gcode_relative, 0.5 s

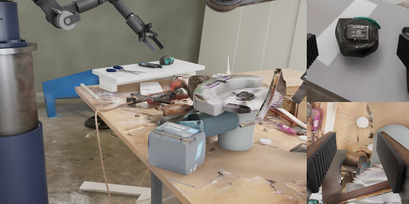R 586 -530 148, -1 53 -85, -97 -22 -13, 42. L 718 385 153, 40 -61 -68, -84 -53 -2, 74. Camera -109 -1064 348, 47 84 -26, 88 -48 0

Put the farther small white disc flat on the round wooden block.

T1 G91 G1 X-16.8 Y5.8 Z-49.5 A11.8 B4.5 C-13.3 S43.8
T2 G91 G1 X0.0 Y0.0 Z0.0 A0.0 B0.0 C0.0 S74.8
